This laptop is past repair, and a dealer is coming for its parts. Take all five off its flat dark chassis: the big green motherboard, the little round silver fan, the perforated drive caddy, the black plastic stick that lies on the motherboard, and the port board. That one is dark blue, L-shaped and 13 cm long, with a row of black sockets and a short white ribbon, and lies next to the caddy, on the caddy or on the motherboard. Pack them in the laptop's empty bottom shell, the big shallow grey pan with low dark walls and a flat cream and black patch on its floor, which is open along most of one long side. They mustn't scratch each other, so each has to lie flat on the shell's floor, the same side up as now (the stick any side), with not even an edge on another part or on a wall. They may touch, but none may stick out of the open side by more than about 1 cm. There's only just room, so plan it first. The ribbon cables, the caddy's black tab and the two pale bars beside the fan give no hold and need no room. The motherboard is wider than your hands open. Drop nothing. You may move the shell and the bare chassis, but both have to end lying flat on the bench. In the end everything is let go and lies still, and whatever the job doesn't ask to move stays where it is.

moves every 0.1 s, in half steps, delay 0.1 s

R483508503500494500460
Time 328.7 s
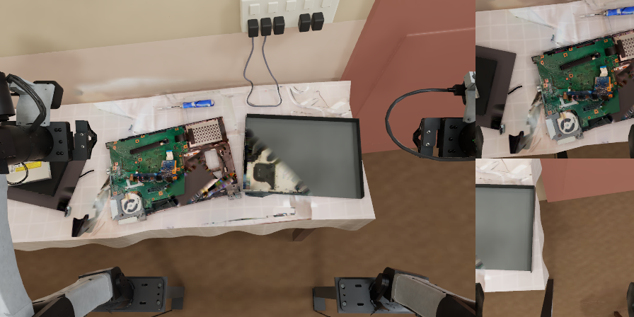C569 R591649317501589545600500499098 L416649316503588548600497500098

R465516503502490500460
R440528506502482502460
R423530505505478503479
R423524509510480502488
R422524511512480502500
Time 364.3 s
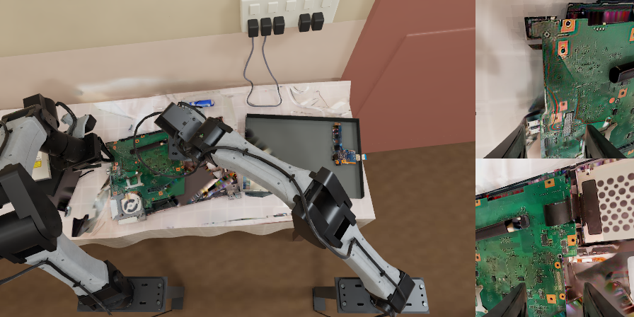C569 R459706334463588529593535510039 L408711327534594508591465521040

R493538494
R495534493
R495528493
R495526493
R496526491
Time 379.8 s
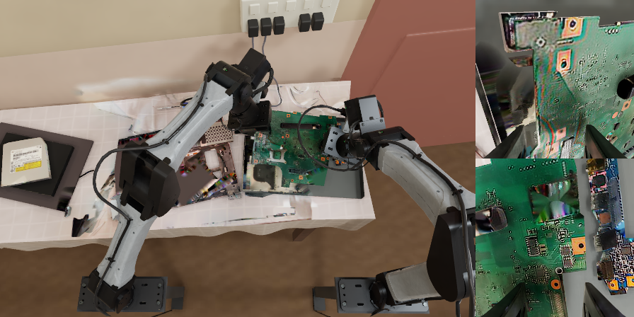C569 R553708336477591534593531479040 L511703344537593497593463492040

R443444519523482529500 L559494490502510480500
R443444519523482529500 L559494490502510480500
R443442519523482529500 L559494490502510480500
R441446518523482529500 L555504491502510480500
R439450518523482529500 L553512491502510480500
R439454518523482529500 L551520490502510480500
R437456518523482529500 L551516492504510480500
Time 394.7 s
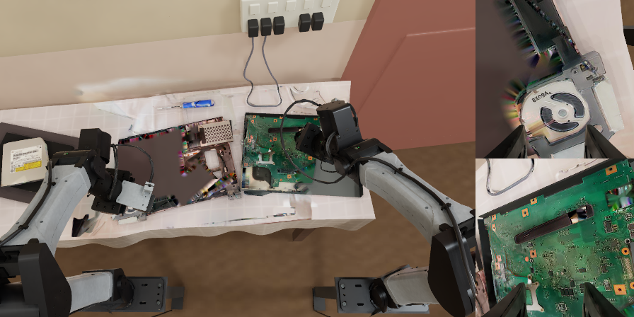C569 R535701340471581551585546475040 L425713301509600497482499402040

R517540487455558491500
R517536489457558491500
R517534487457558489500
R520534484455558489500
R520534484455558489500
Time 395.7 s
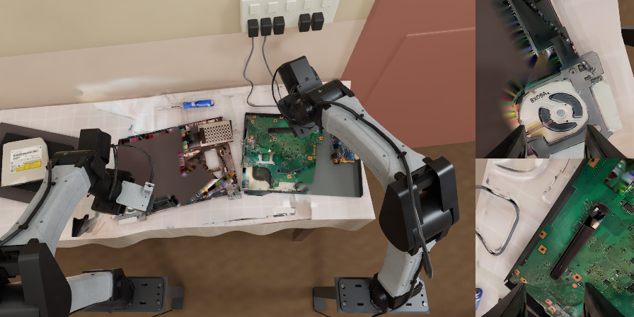C569 R529698354491594534548534419040 L425713301509600497482499402040

R523534468450554484500
R523534466450554484500
R524534464448554483500
R527548457451548482500
R531564447451538482500
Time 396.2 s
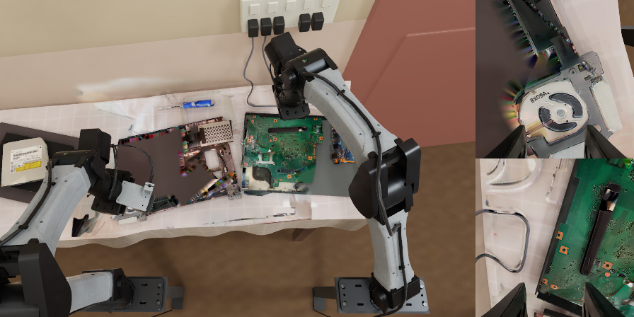C569 R525697361497597524521524405040 L425713301509600497482499402040

R537572440453530482500
R534564444459524483500
R531554449465516483500
R530546453471510484500
R532546455473506484500
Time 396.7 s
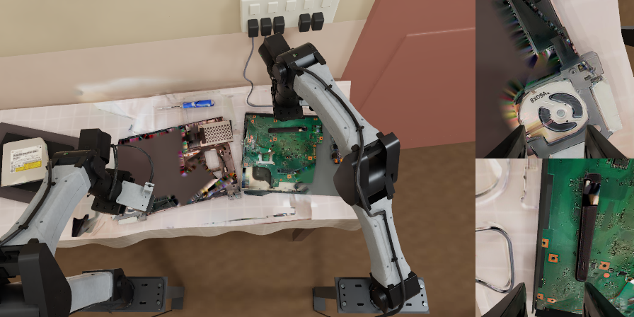C569 R525703359501599513508512401040 L425713301509600497482499402040

R532550455473506484500
R530556455473504484500
R530558455473504484500
R530556455473504484500
R529550459475504485500
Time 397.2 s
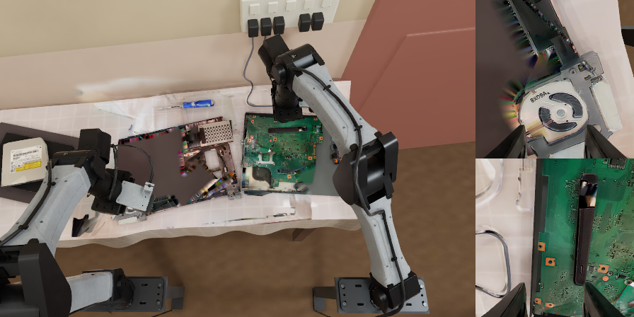C569 R525705359501599511507511401040 L425713301509600497482499402040

R529544459475504485500
R529542459475504485500
R529540459477504485500
R529536459477504485500
R529534459478504487500
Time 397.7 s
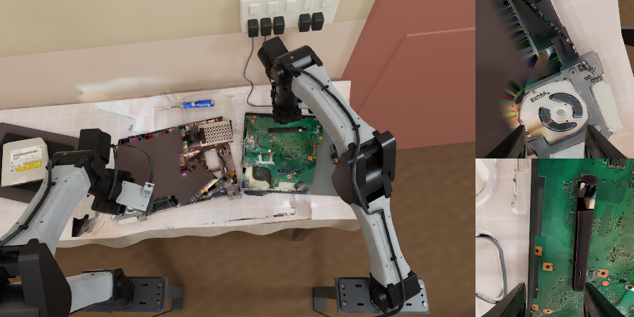C569 R525707359502600510506510401040 L425713301509600497482499402040

R531534459476502487500
R531534459477502485500
R529530459479502485500
R529530459479502485500
R528530461479502485500
R530530461479502485500
R530530461479502485500
R530530461479502485500
R528530461479502485500
R530530461479502485500
R528530461479502485500
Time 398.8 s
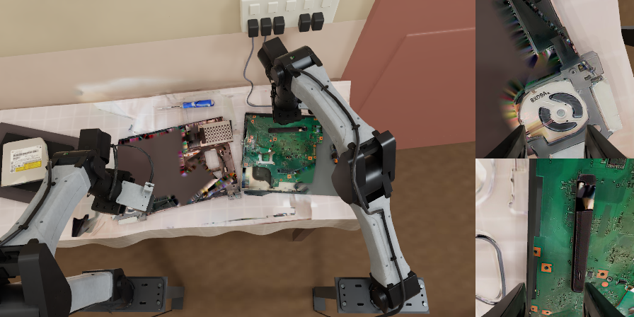C569 R525707359502600509506509401040 L425713301509600497482499402040

R528530461478502487500
R526530462478502487500
R526530462478502487500
R526528462480502488500
R526526464480502488500
R526526464480502488500
R526524464482502488500
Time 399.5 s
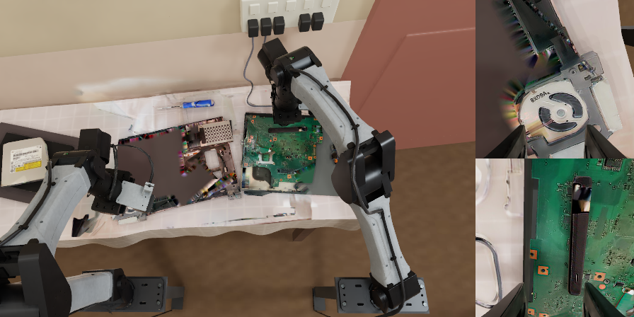C569 R526708358503600508506508401040 L425713301509600497482499402040

R525524466482502488500
R525524466482502488500
R523520468482502488500
R523520468482502488500
R523520468482502488500
R523520468484502489500
R525526468484504489494
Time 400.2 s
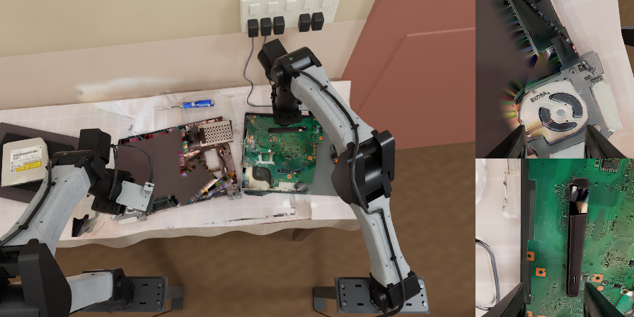C569 R526708357503600507506507400040 L425713301509600497482499402040

R524532470484504489494
R524534472486504491500
R519526477487504491500
R518520481489504492500
R518512483491504492500
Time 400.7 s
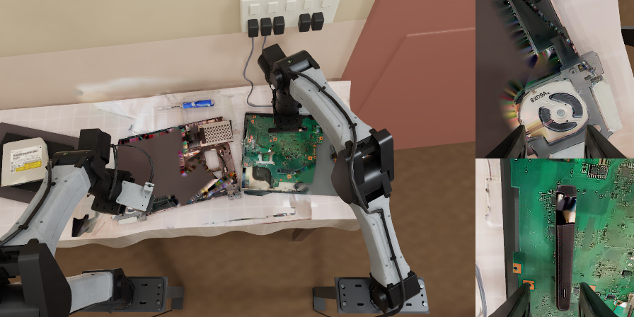C569 R527711355505600504506503400034 L425713301509600497482499402040

R518512483491502492500
R518512483491502492500
R518512483491502492500
R518512483491502492500
R518512483491502492500
R518512481491502492500
R518512481491502492500
R518512483491502492500
R515506485493502494500
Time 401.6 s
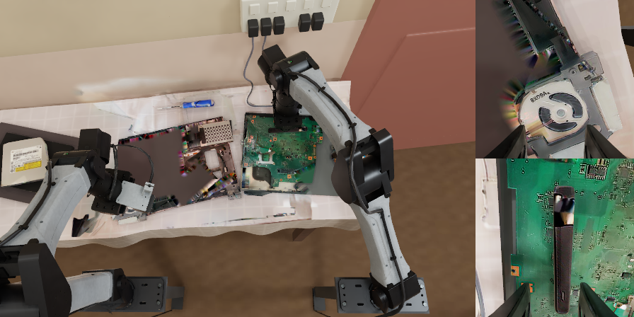C569 R527712355505600503506503400034 L425713301509600497482499402040

R515506487493502494500
R515506487493502494500
R515506487493502494500
R515506487493502494500
R515506487493502494500
R515506487493502494500
R513506486493502494500
R508506489495500495500
R506504493
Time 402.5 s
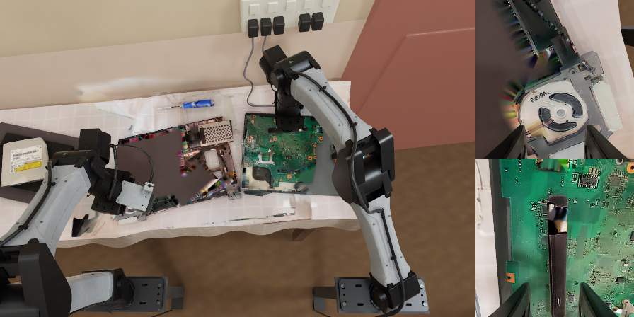C569 R529712354507600501505501400034 L425713301509600497482499402040

R503504495
R501504496
R501504496
hold
hold
R500510498 L500510500500498500528
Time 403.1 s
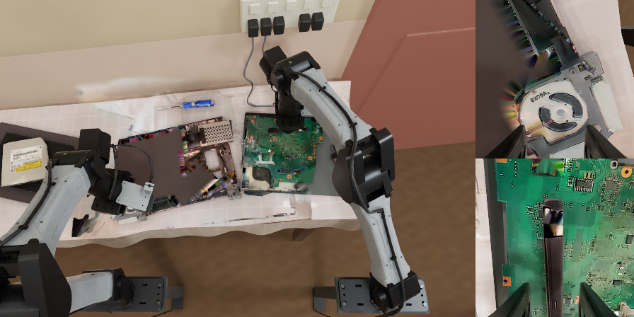C569 R529713354507600500505500400034 L425713301509600497482499402040

R500518498 L502522500500498502528
R500524500 L502530500500498500516
R497522505 L502534498
R494518509 L502534500
R494512511 L502528500
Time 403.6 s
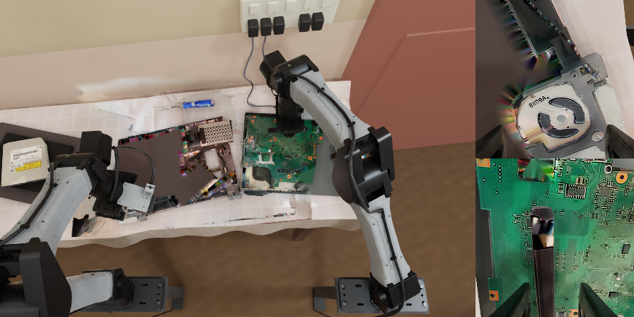C569 R530715352509600498505497400034 L425715301509600498482500402067

R494510511 L502528500
R494512509 L502528500
R494516507 L502532498
R494512507 L503528496
R494504511 L503522496
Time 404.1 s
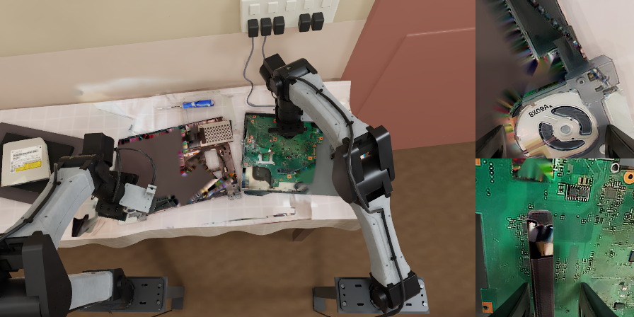C569 R530718352509600498505497400034 L425718301509600499482500402067

R494502511 L502516498
R494500509 L503516496
R494500507 L503516495
R494500507 L501516494
R494500507 L503516495
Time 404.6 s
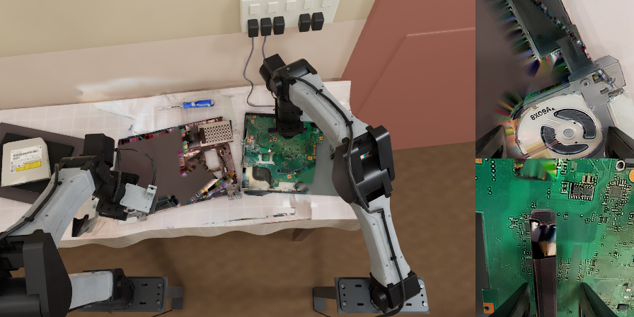C569 R530719352509600498505498400034 L425719302509600499482501402067

R494500507 L502514492494500501500
R494500507 L502514492494500501500
R494500507 L502514492
R496500507 L502514492
R497500505 L502514492
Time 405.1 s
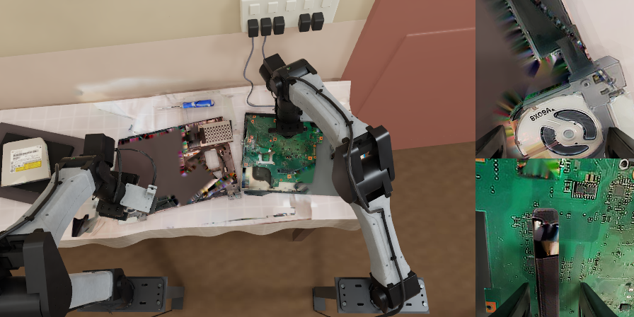C569 R530719353508600499505499400034 L425719302509600499482501402067

L502514492
L501514494
L501512494
L501506496
L500504498
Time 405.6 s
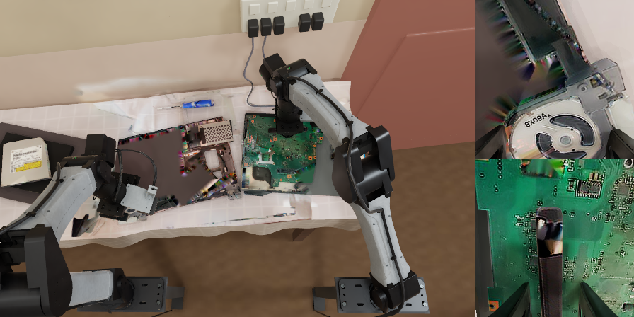C569 R530719353508600500505499400034 L425720301509600497482499402067

L500504498
L500504498
L500504498
L500504498
hold
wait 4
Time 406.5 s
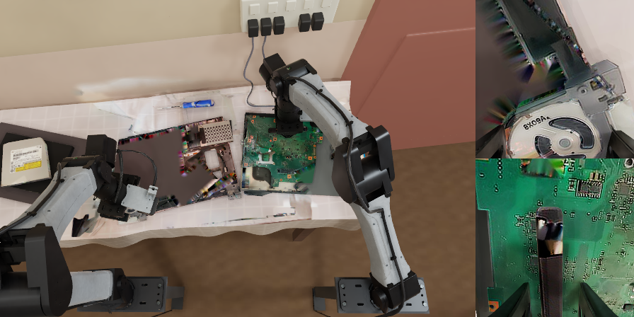C569 R529719353508600500505499400034 L425721301509600497483498401067

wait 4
R500500500500502500466 L500500500500500500460
R500500500500500500466 L500500500500500500460
R500500500500500500486 L500500500500500500460
R500502498500500500488 L500500500500500500460
R500502498500500500488 L500500500500500500460
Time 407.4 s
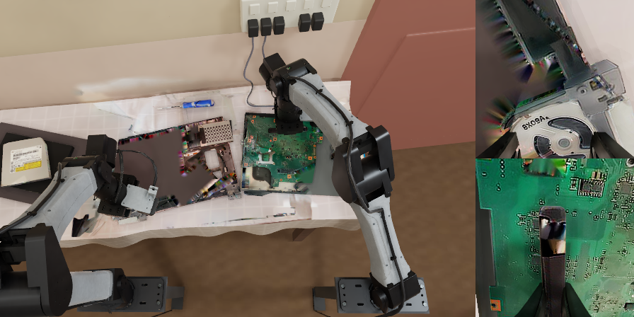C569 R529719354508600500505500400013 L425721301508600497483498401047

R500500498500500500488 L500500500500500500460
R503502496
R503502496
R503502496
R503502496
R501502496
R501500494
R503500496
R503502496
R503500496
R501502494
R503500496
R503502496
R503500496
R501502494
R501500494
R501502494
R503502496
R503502496
R503500496
R503500495
R503500495
R503500496
R501502494
R501500494
R501500494
R503500496
R503500496
R502482498502500502490 L499488504506500499490
R500462500507500504490 L500474510514500501490
R504440501511490506490 L500448520528500502490
R510416502516480510490 L498424528542500503490
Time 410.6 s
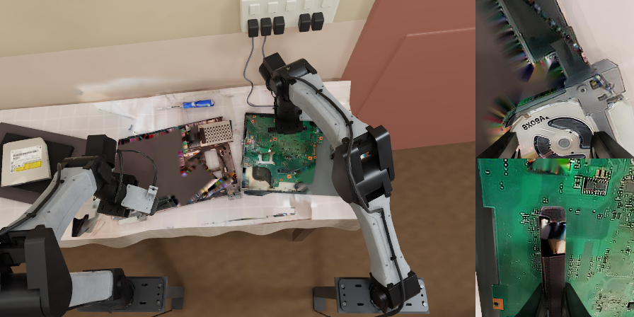C569 R529719354508600501505500400013 L425719301508600499483500401047

R521418498515464507490 L522420533542488503490
R529430498513454507490 L545428532535478501490
R521456498509462504490 L541458521519480498490
R520474494506460501490 L547476522509468496490
R518478493504458501490 L556480526505456495490
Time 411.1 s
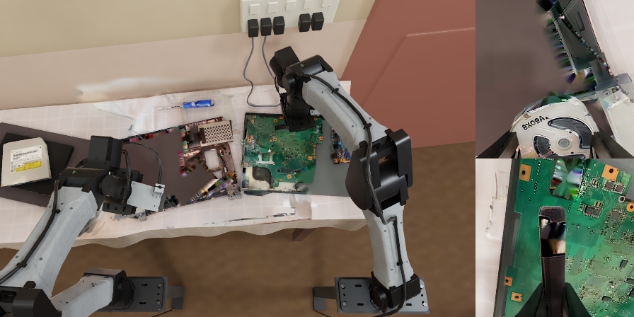C569 R533711354505600506523505403013 L432709305506598519487519403047

R518472493505462503490 L560480527505460495490
R521464496507458504490 L567482532503454495490
R523462497507456504490 L567482532504448493490
R517464495507460504490 L561482531503454495490
R518468493507458504490 L567482530504452493490
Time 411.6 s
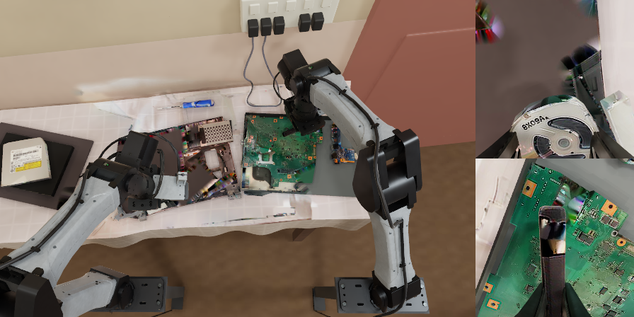C569 R538712352505600505544503410013 L445709307504599516507516402047

R520470492507454504490 L571482531504448493490
R518468493507460506490 L564482527504454493490
R519466496507458506490 L568484526502452492490
R517468495507454506490 L570484525502448492490
R514470493505460505490 L564484525501454494490
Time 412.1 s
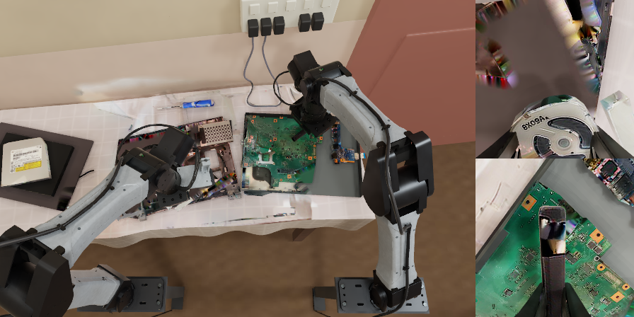C569 R542711351505600506564502423013 L459709309503599515531513406047

R514470493505458505490 L572484525502454492490
R516470493507454506490 L573484523500452492490
R514470491507460506490 L565486524502456492490
R516470491507458506490 L571486521500456492490
R516470493507454507490 L574486519499452494490
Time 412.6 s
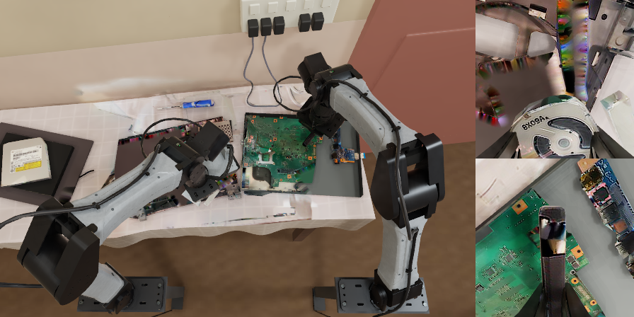C569 R546711349505600505579500438013 L472709312502599513551510414047

R511472494507460507490 L567486520499458494490
R516472493507458506490 L572488519499456494490
R516472493507454506490 L572488519497454493490
R512472492507458506490 L566488518497458493490
R514472493507456506490 L572488517497458493490
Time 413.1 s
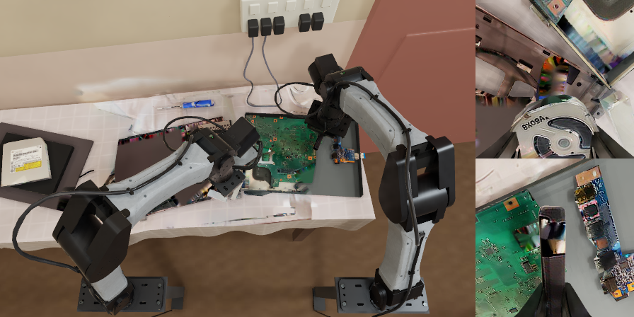C569 R551711347503600505592499461013 L488709315502599511572506430047

R514472493507456506490 L571488513495456493490
R512472492507460507490 L567488514495460493490
R509478494507462507490 L561496511495462493490
R507484493507466507490 L548500506495466495490
R506488493507470507490 L543502507497470495490
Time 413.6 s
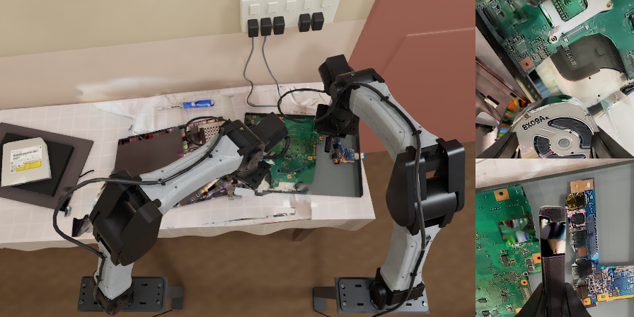C569 R556711346503600505598498482013 L501710317503600509585502448047

R503486496507474507490 L540500506497476495490
R500482500509478508490 L531496506499480496490
R496484501509484508490 L521500506499486496490
R492490500509490508490 L511504504500492498490
R492492500509494508490 L507508506
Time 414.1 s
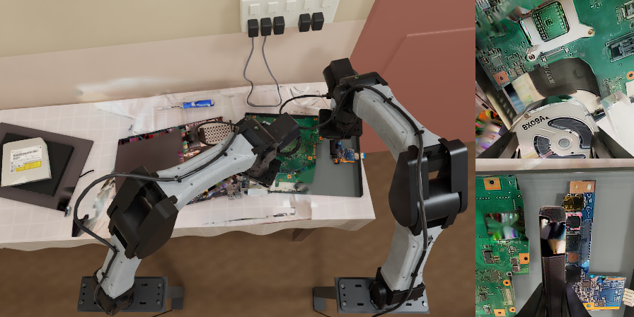C569 R558713345503600504600498494013 L507712317503600507591500459047

R492494500509496508490 L507512506
R492496500509496508490 L509514506
R491494502509498508490 L509516506
R491490502509498508490 L507514506
R491484502507498507490 L505510505
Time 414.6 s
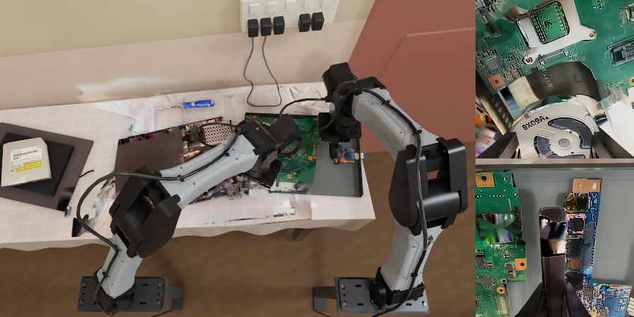C569 R558716345503600505600498495013 L507713318503600507592500460047

R491484502507498507490 L505506505
R492482500507498507490 L505504505
R492482500507498507490 L503504505
R492482498505498507490
R492482498505498507490
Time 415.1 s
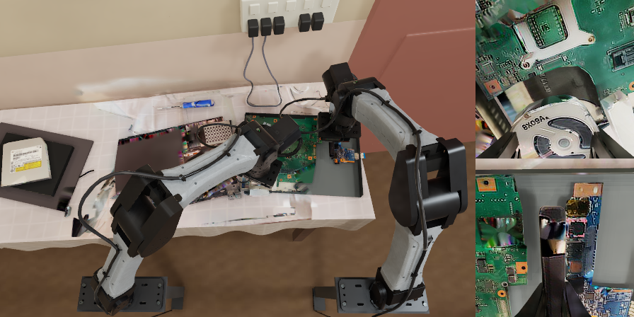C569 R558716345502600506600498495013 L508714318504600507592500460047

R492482498505498507490
R492482498505498507490
R492482498505498507490
R492482498505498507490
R492484498505498507490
R494484499505498507490
R496490501
hold
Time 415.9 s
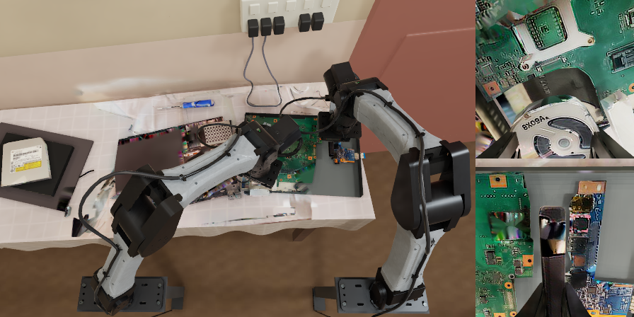C569 R557714345500600507600500496013 L508715318504600507592499460047

hold
hold
R500506500 L500506500
R500516500 L500514500
R498522500 L498520500
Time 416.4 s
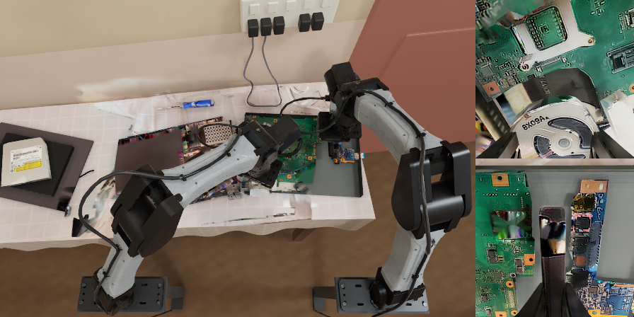C569 R557714345499600507600501496013 L508715318504600507592499460047

R497524504 L500524502
R497518505 L502516502
R497520505 L503512505
R497524504 L503510505
R498528500 L503510505
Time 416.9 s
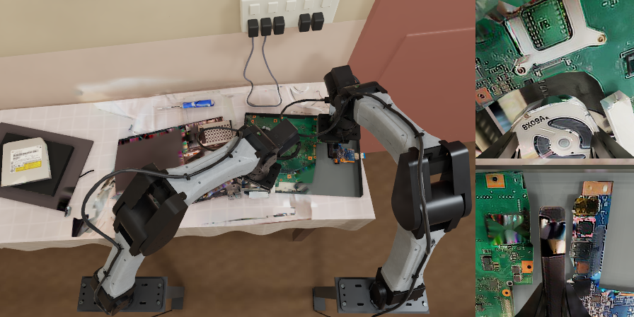C569 R557717345499600508600502496013 L507719318503600507592500460047

R498530500 L502514502
R496534499 L502516502
R496534499 L500514502
R496532497 L501508504
R498528498 L501502504
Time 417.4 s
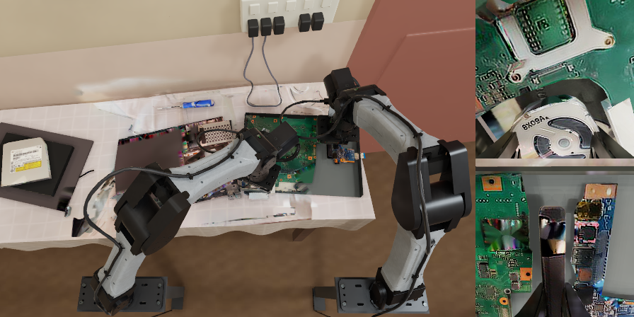C569 R556718345498599510600502496013 L507722318503600507592500460047

R498528498494500499490
R499528496494500499490
R499526496494500499490
R497528493492500498490
R497526493492500498490
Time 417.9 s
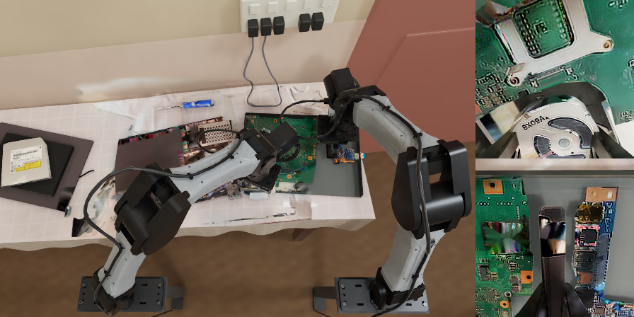C569 R556718346498599511600502496013 L508722318504600507592499460047

R499526494492500498490
R499526494492500498490
R499526494492500498490
R497526493492500498490
R497526495492500498490
R499522496
R498516498
R498512500
R498512500
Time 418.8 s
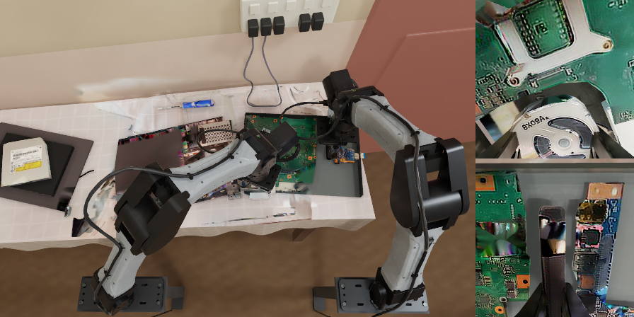C569 R556720345498600509600502496013 L508722318504600507592499460047

R500512500
R498512500
R498512500
R498512500
R498512500
R498512500
R498510500
R500506502
hold
R499500504
R499500504
R499498504502502500514 L500500500500500500514
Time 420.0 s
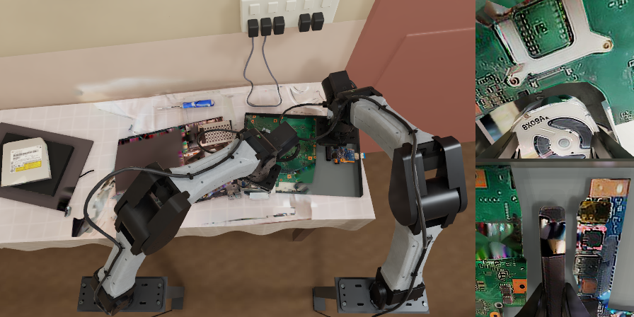C569 R557722345499600507600502496013 L508722318504600507592499460047

R499498504502502500507 L500498500500500500507
R499498504502500500505 L500498500500500500506
hold
hold
hold
